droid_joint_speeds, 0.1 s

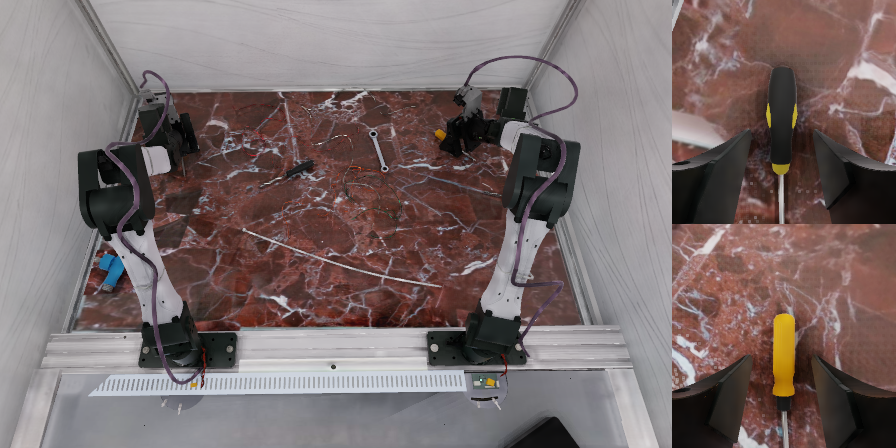R joints -13 131 92 -12 -43 -38, 548 -321 24, 60 56 -57, 67 -74 -2, 58. L joints 10 123 73 17 -2 -2, 543 410 23, 81 19 -55, 23 -97 0, 59. Camera -173 -10 904, 47 0 -88, -1 -100 0

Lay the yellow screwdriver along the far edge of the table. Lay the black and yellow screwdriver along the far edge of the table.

[0.00, 0.00, 0.00, 0.00, 0.00, 0.00, 0.36, 0.00, 0.00, 0.00, 0.00, 0.00, 0.00, 0.34]
